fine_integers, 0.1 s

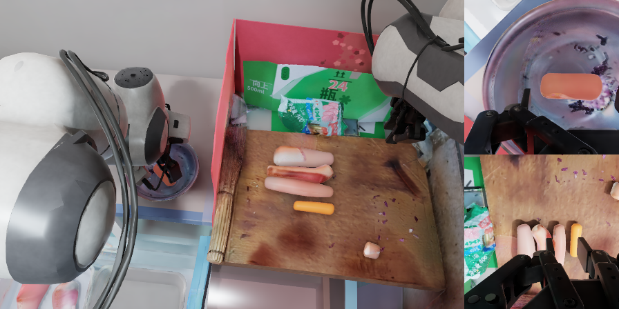R 561 -245 302, 3 3 -100, -100 -4 -3, 30. L 535 251 57, -1 1 -100, 62 79 1, 87. Camera 112 0 882, 51 8 -85, 16 -99 0
56056,-24525,30161,-22343,21491,27,2969,53478,25086,5661,-10190,-29580,-154,8721

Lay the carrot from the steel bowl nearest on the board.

57761,-27892,33460,-22660,21791,106,3047,53796,25201,3880,-10403,-29560,-39,8709
